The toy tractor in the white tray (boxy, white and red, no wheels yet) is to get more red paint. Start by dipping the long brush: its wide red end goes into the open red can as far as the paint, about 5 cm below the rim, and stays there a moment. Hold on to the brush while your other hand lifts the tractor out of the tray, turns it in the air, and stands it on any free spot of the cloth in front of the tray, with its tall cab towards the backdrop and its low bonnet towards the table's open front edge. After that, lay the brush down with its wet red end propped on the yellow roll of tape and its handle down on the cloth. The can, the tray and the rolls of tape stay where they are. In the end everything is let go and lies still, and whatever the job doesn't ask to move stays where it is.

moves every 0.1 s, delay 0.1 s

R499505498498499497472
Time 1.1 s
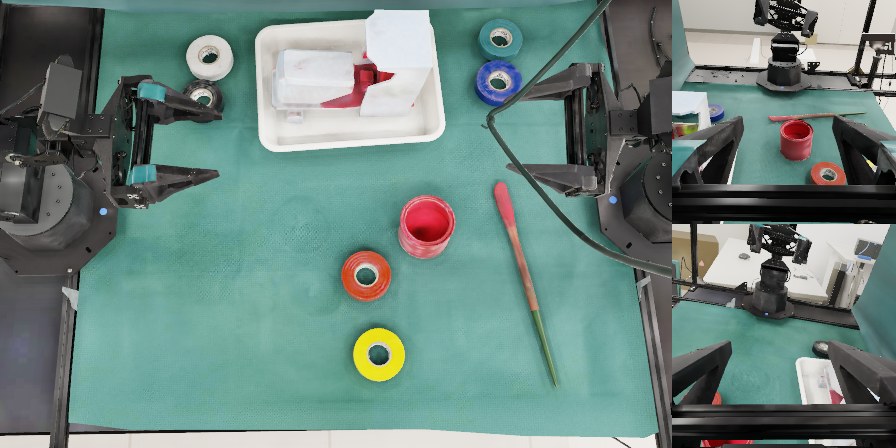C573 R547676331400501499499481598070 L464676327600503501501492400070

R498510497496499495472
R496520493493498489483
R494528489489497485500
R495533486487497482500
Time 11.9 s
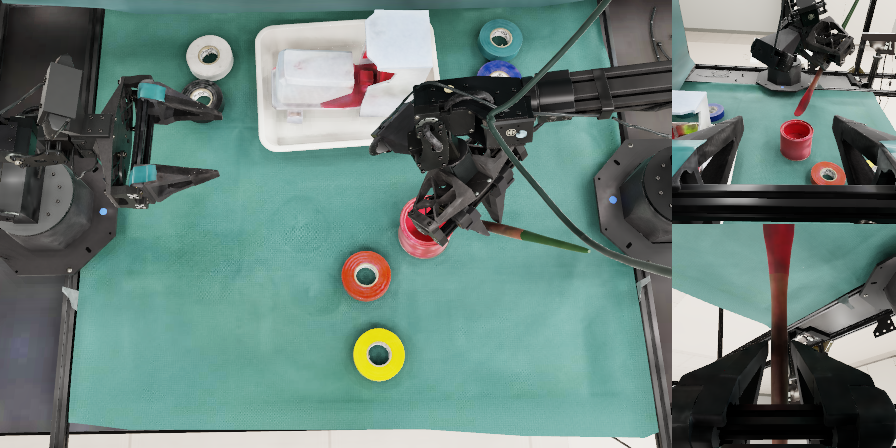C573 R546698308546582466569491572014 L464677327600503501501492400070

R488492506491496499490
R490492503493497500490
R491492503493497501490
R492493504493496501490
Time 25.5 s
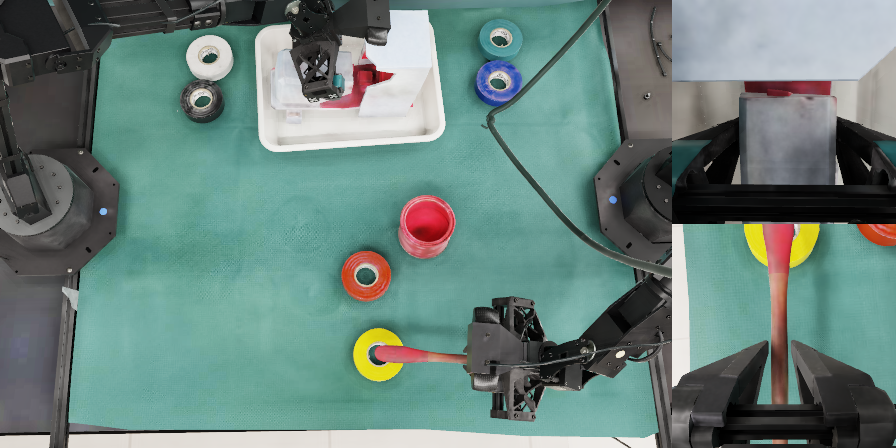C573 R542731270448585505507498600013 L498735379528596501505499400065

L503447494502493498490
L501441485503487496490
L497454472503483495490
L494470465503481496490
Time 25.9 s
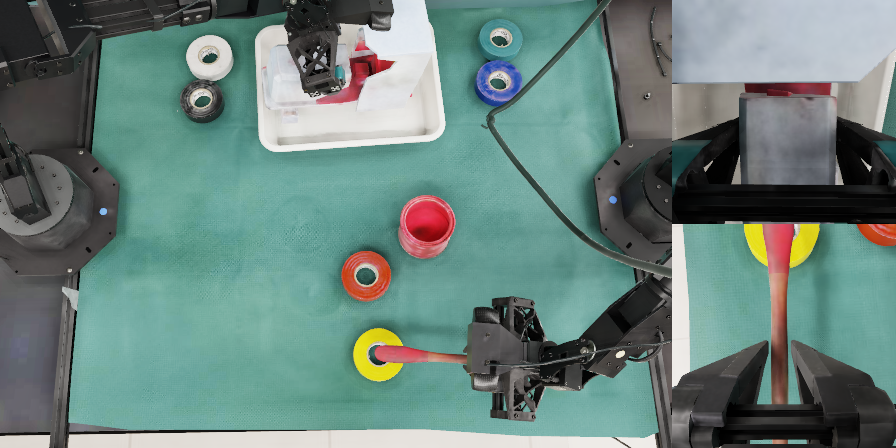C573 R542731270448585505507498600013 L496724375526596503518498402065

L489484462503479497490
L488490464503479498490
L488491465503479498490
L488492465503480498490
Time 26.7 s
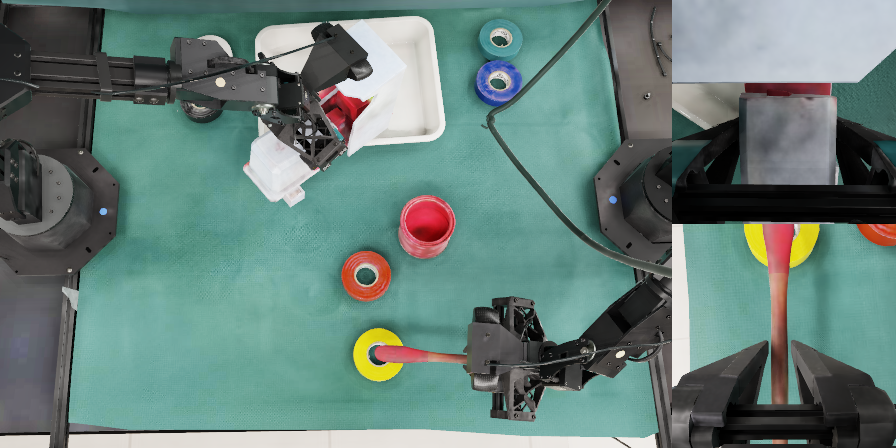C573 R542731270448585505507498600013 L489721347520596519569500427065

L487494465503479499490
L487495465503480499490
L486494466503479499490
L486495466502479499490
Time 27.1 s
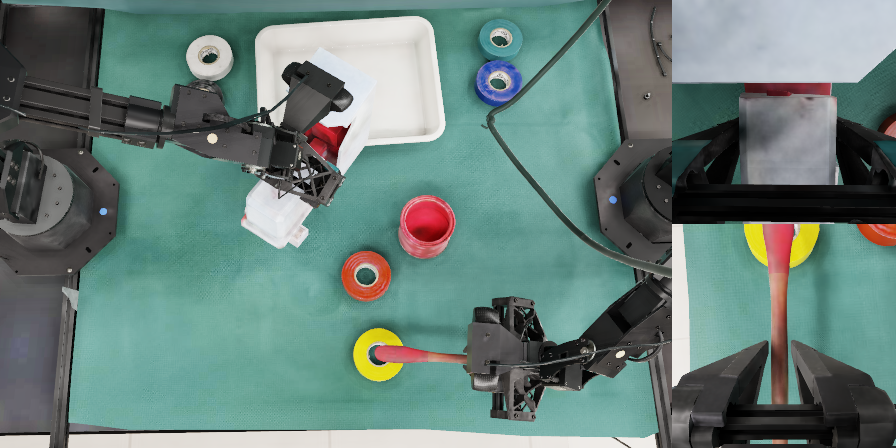C573 R542731270448585505507498600013 L485721333514596525587500450065

L486496466502479499490
L488496465502479500490
L489499465502479500490
L491501464502479500490
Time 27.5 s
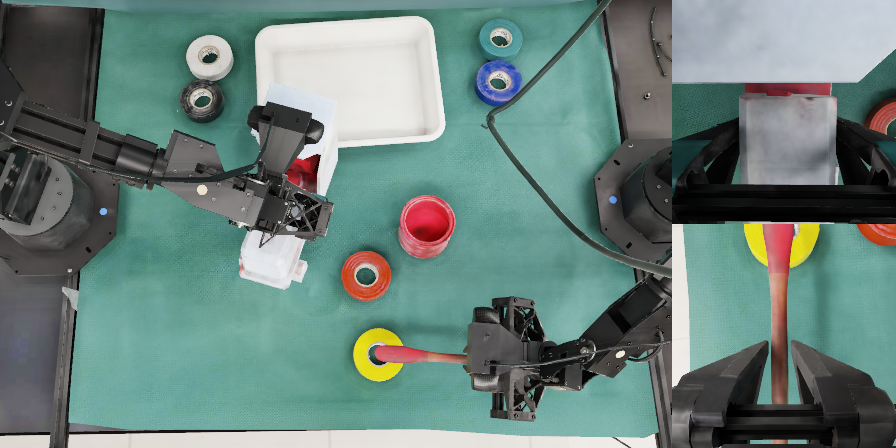C573 R542731270448585505507498600013 L479721320507595529597500476065

L492509467502481500490
L494514473501485500490
L496515480501488499490
L499510488501492499490
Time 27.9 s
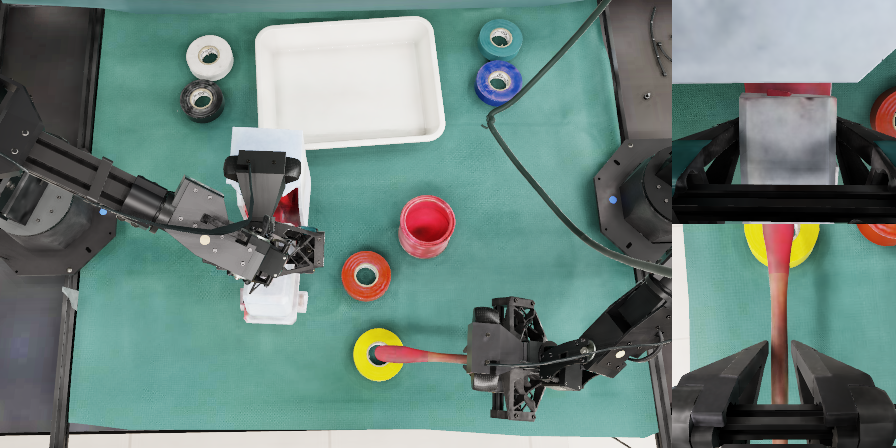C573 R542731270448585505507498600013 L475726308500595531600501499065

L502510495501496500490
L502511500
L503512502
L502511502
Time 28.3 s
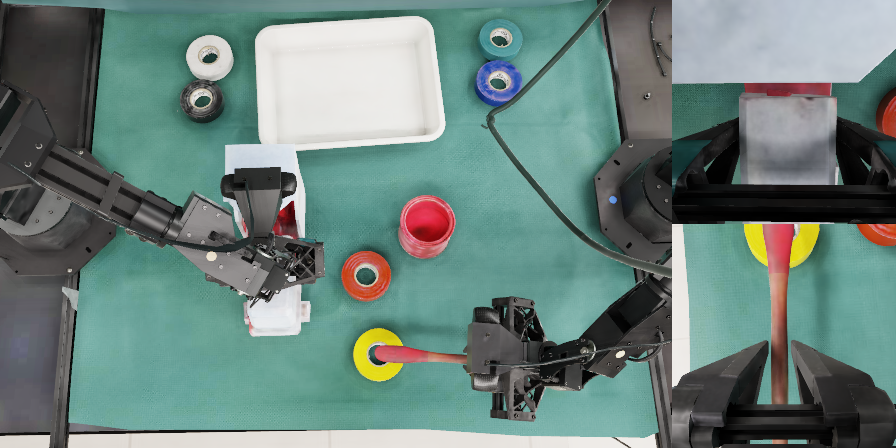C573 R542731270448585505507498600013 L475730305498595530600500504065

L500510504
L500509503
L500506504
L500507504
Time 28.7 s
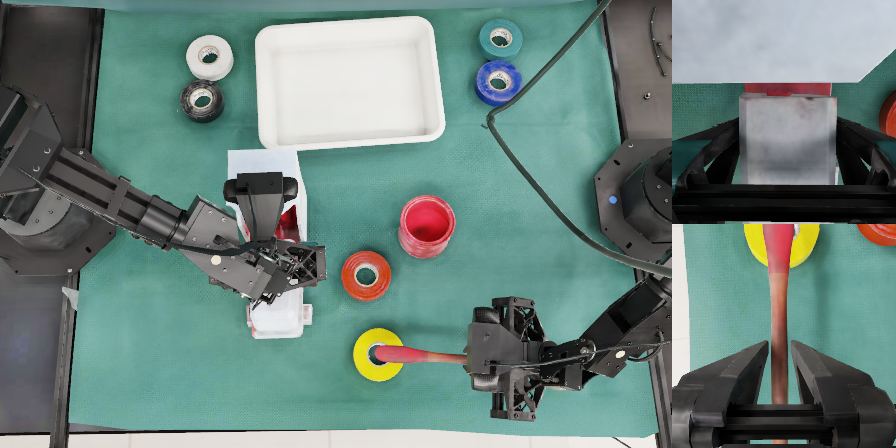C573 R542731270448585505507498600013 L476733305499595530600500505065

L500508504
L500506504
L499503504
L500501505
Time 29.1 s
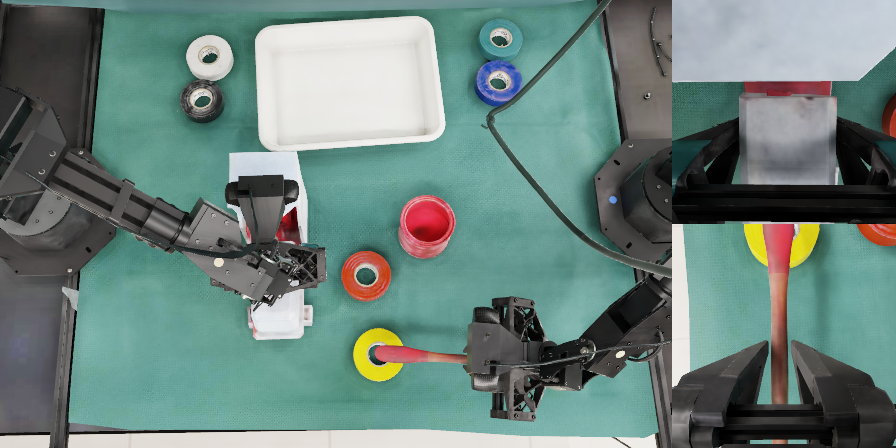C573 R542731270448585505507498600013 L476735305499595530600500505065

L499501505
L499501504
L499501504
L499501502
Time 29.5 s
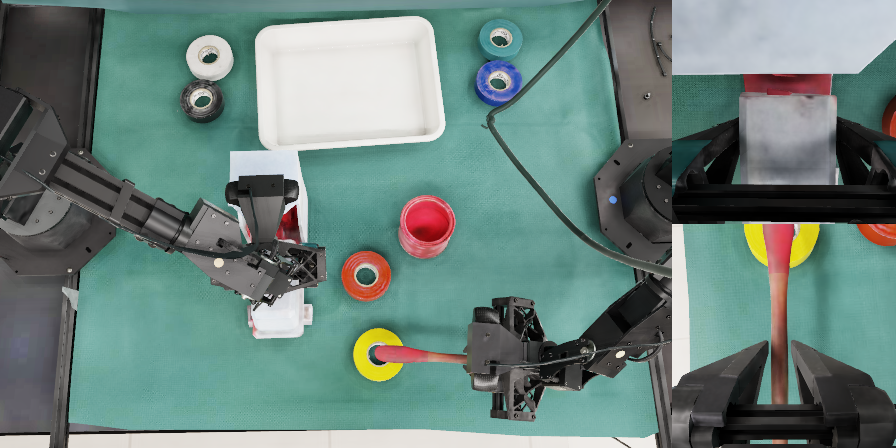C573 R542731270448585505507498600013 L476735306499595531600500504065

hold
hold
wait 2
L500500500500500500514
L500500500500500500507
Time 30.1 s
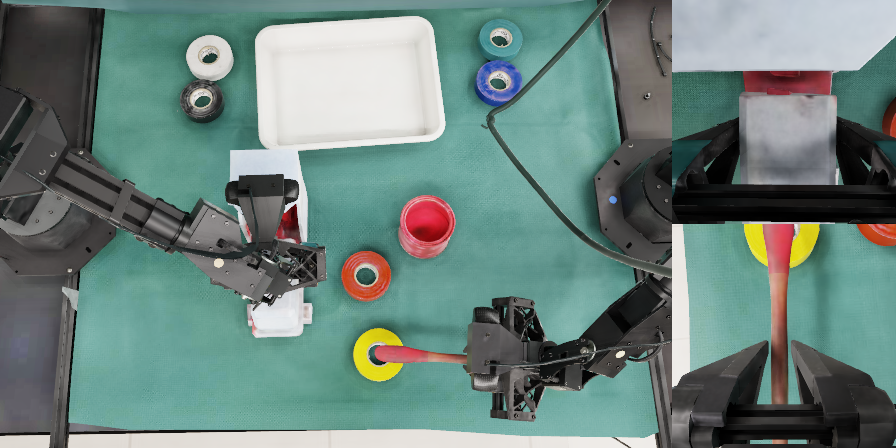C573 R542731270448585505507498600013 L476735306499595531600500504065

L500500500500500500506
hold
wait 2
L501492498
L502485496
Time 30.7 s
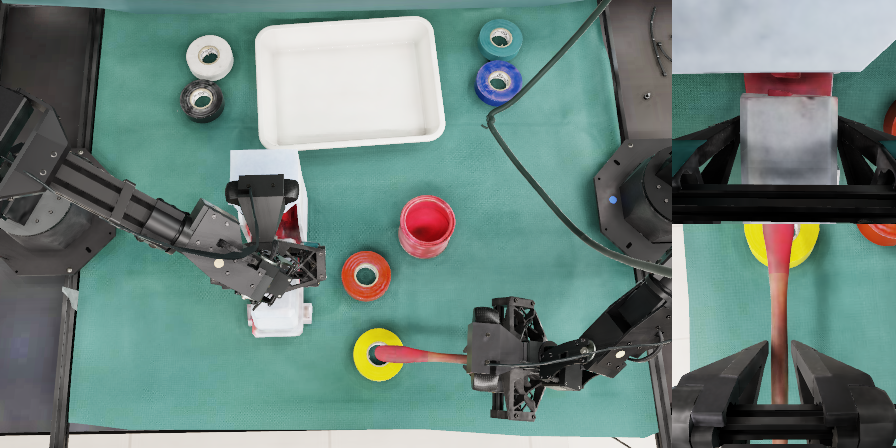C573 R542731270448585505507498600013 L475736306498595532600501504070

R499503500 L504470494
R499506501 L507458492
R499508501 L507459491499501498500
R499514501 L503458491498502497500
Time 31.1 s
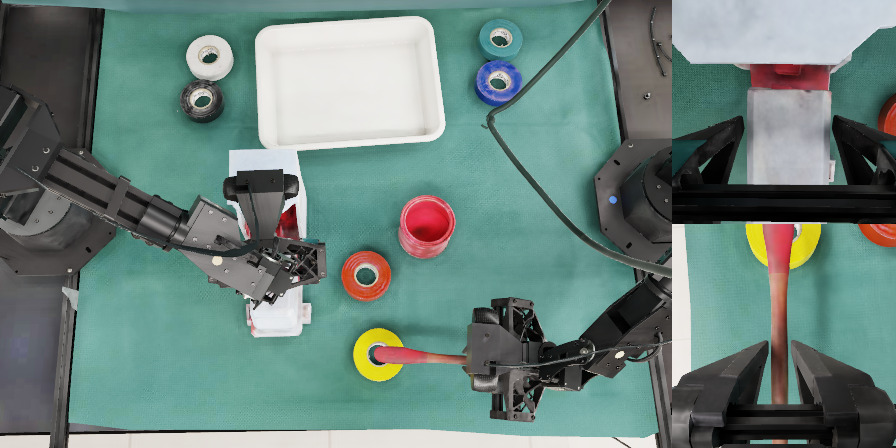C573 R542731270447585505507499600013 L475728306496594533600502506070

R499520502 L500455492498502498500
R499521504 L499459494498501497500
R500520506 L492465498499501497500
R500518506 L487472500499501498500
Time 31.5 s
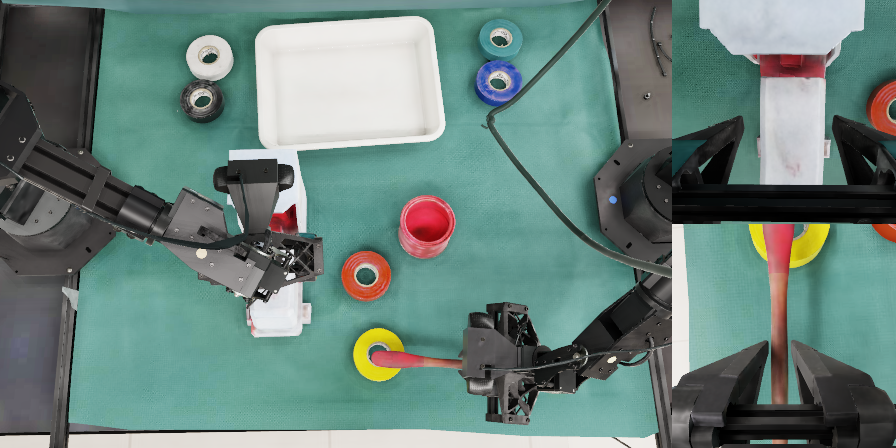C573 R541736269447585504507499600013 L474717304496594533600502506070

R500517506 L485476501
R500516506 L485482502
R500514507 L487486502
R500511507 L489489502
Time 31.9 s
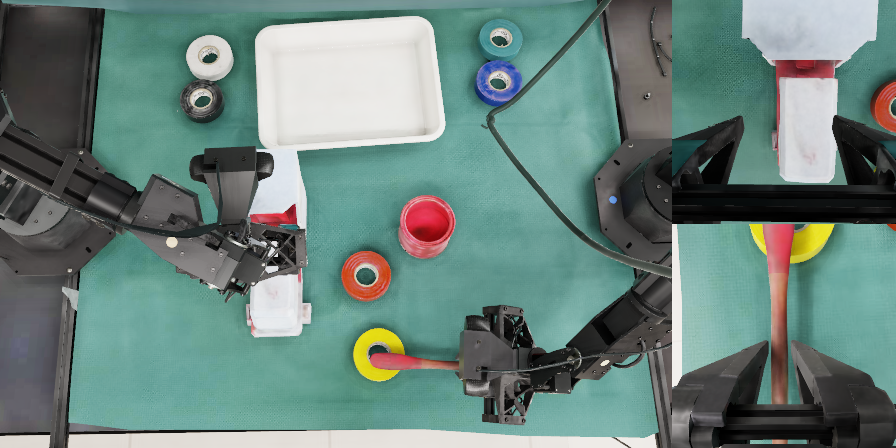C573 R541740269447585504506499600013 L470710305497595532600501506070

R500510507 L491490501
R501509507 L492492500
R501509507 L492492500
R501509507 L492492501
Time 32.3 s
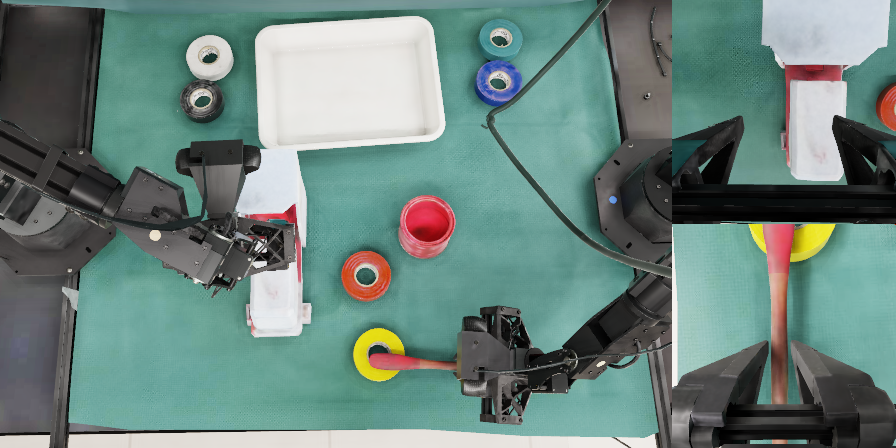C573 R540742269447585504506499600013 L467708306498595532600501506070

R501510507 L492492501
R501507506 L495495500
R502506507 L497496500
R502505507 L499497498
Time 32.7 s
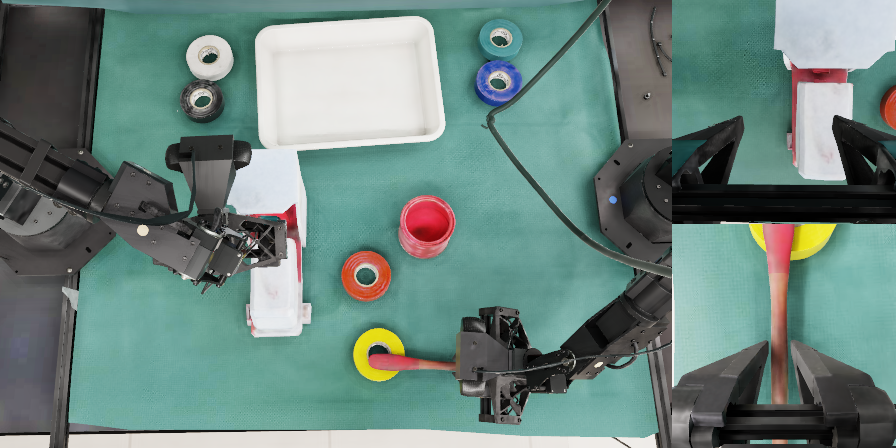C573 R540743269447585504506499600013 L465706306498595532600501506070

R501505507 L499497499
R502505506 L499497499
R501503506 L500497499
R501503505 L500498498
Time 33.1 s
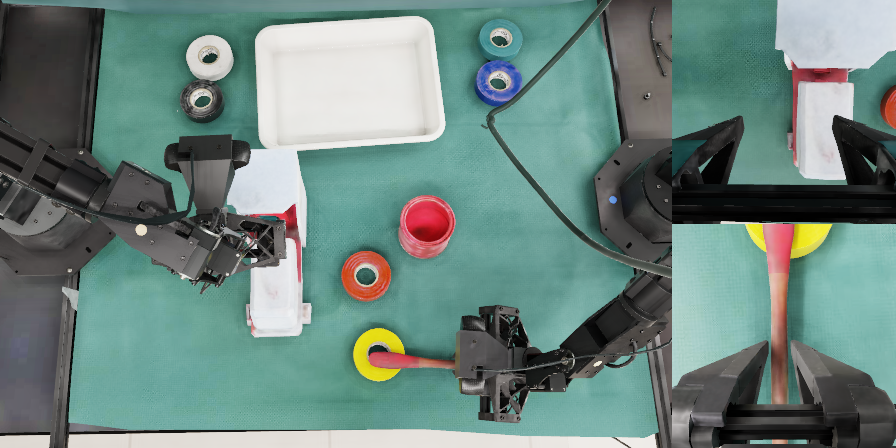C573 R540744270447585504507499600013 L464706306498595532600500505070

R501503504
R501503504
R501503504
R501502504
R501502504500501499520
R501503504501501499520
R500502504501501499515
hold
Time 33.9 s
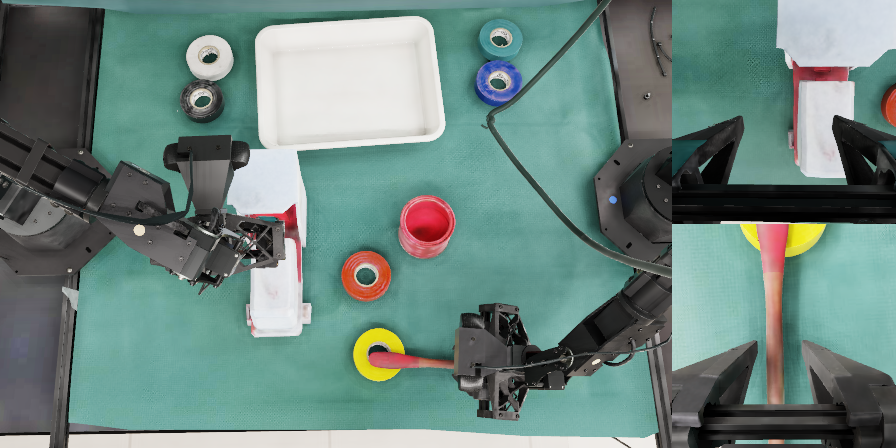C573 R540745271448585505508499600031 L464706306498595532600501505070

hold
hold
hold
R502493499500500500509
R504487498500500500509
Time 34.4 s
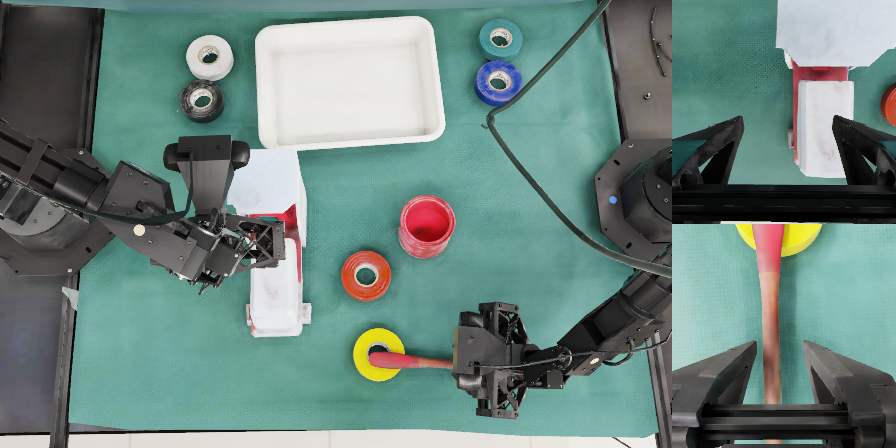C573 R540745271448585506508498600033 L464705306498595532600500505070

R508471497499500501535
R511455494498499502531
R514446493498499501519
R515443492
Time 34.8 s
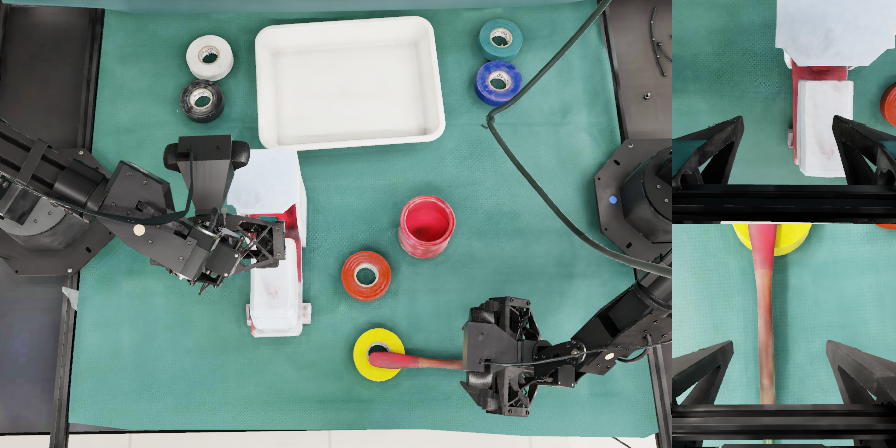C573 R543737272449586507508496600068 L464705306498595532600500505070

R511450492497500502500
R509459491497500502500
R504473492498499502500
R501484493
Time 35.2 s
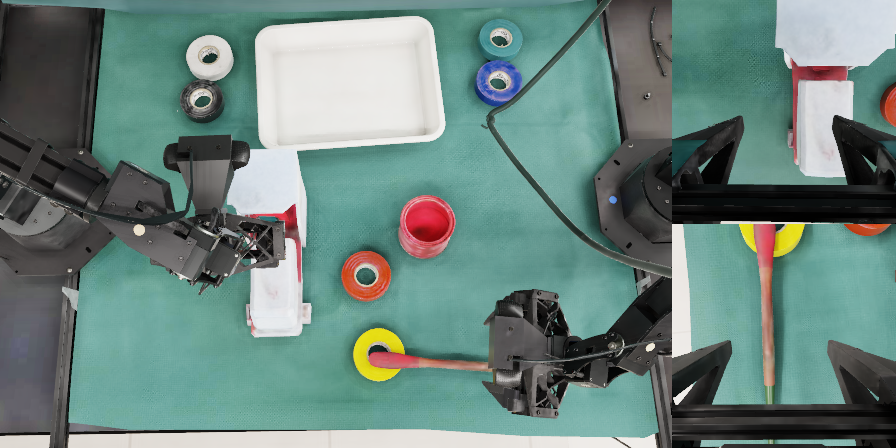C573 R548723272449586508509496600070 L464705306498595532600500505070

R499490493497499502500
R499491493497499502500
R499491493498499502500
R499492494
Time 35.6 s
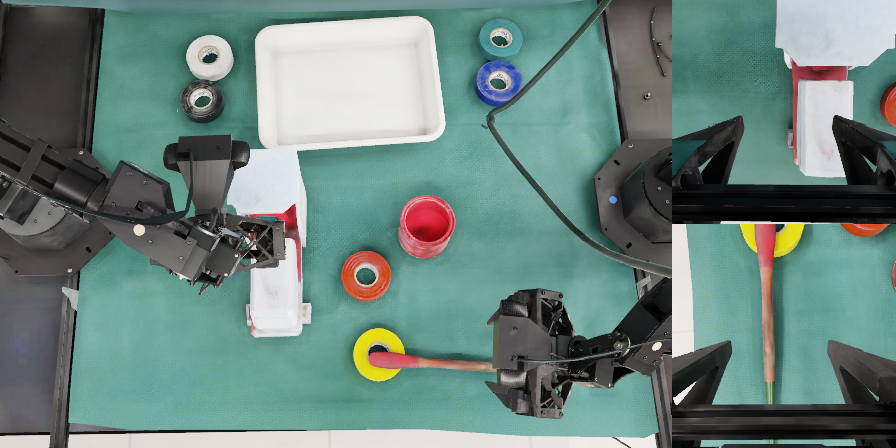C573 R548722272449586507509496600070 L464705306498595532600500505070

R499494494
R499495496
R499497499
R499498499
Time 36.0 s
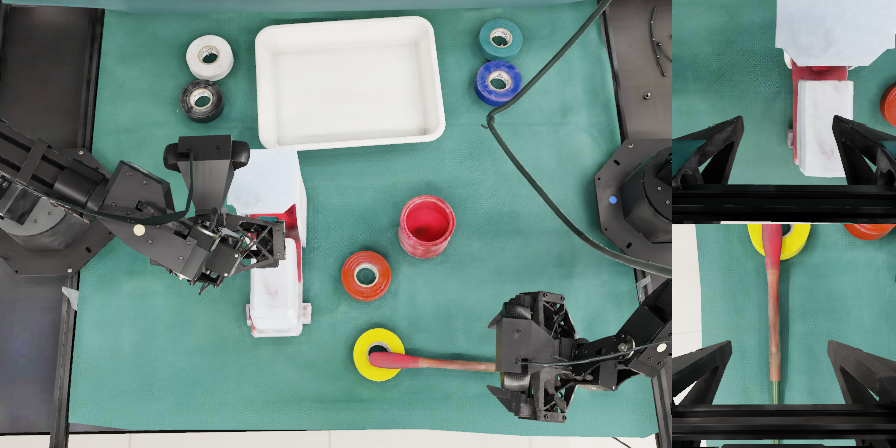C573 R548720270448585506508498600070 L464705306498595532600500505070

hold
hold
hold
hold
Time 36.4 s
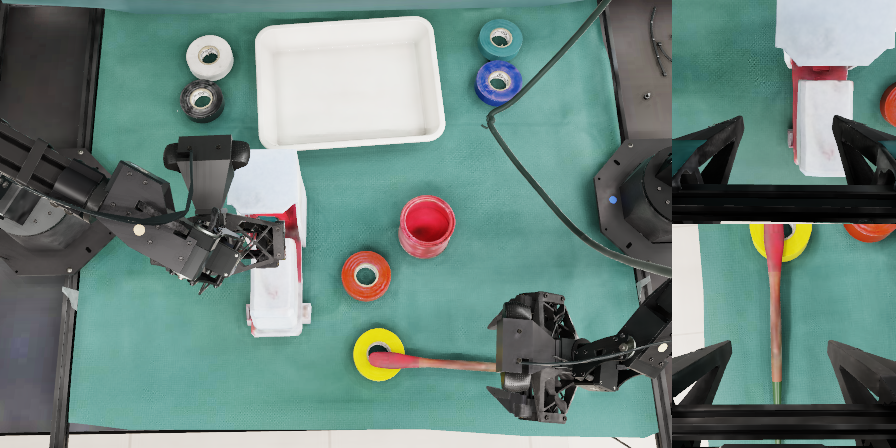C573 R548720270448585506508498600070 L464705306498595532600500505070

hold
hold
hold
hold
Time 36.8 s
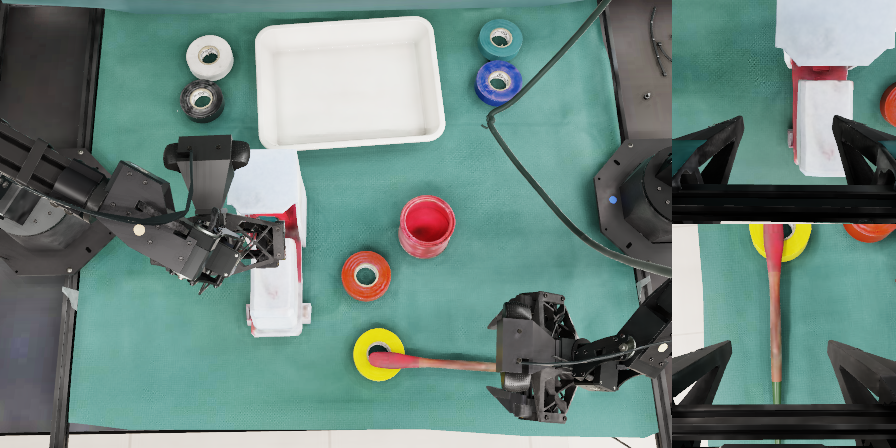C573 R548720270448585506508498600070 L464705306498595532600500505070

hold
hold
hold
hold
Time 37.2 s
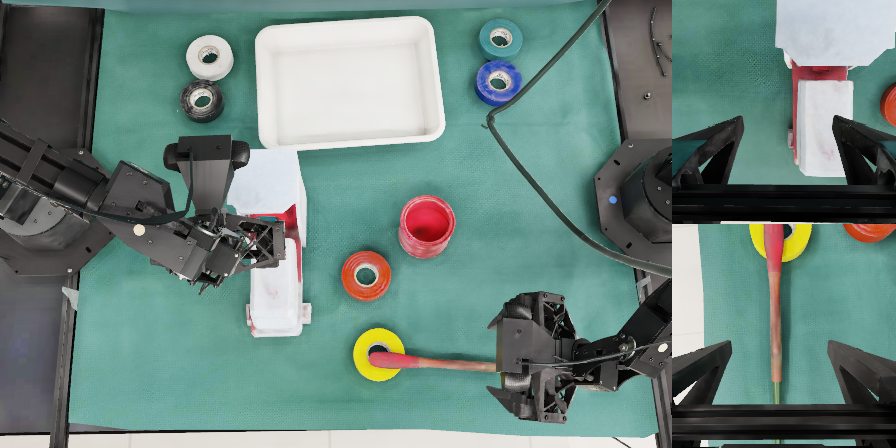C573 R548720270448585506508498600070 L464705306498595532600500505070

hold
hold
